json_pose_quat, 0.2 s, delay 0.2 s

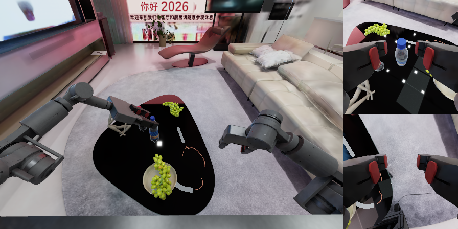R 634 -367 147, 41 -13 -90, -32 -95 0, 106. L 811 130 215, 39 -61 -69, -87 -50 -5, 106. Base. Camera 132 -1 843, 76 -1 -65, -1 -100 0
{"right": {"position": [0.634, -0.367, 0.147], "rotation": [0.034, 0.963, -0.158, 0.216], "gripper": 0.106}, "left": {"position": [0.811, 0.130, 0.215], "rotation": [0.178, 0.789, -0.469, 0.355], "gripper": 0.106}, "base": [0.000, 0.000, 0.000]}

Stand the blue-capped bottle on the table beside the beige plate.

{"left": {"position": [0.809, 0.130, 0.212], "rotation": [0.175, 0.787, -0.475, 0.352], "gripper": 0.013}}
